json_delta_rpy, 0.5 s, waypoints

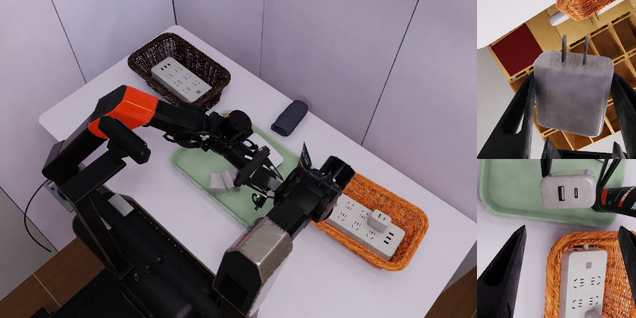R 267 -233 220, 29 57 -76, 89 13 44, 62. L 297 -180 153, 15 -86 -48, 86 -12 49, 49. Camera -163 -492 1115, 40 37 -84, 68 -74 0

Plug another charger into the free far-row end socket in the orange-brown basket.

{"right": {"position": {"x": -4.9, "y": 1.4, "z": 1.1}, "rotation": {"roll": -1.6, "pitch": -1.1, "yaw": 5.6}, "grip": 0.67}, "left": {"position": {"x": -11.7, "y": -5.9, "z": 10.9}, "rotation": {"roll": -3.9, "pitch": 7.5, "yaw": 2.2}, "grip": 0.07}}
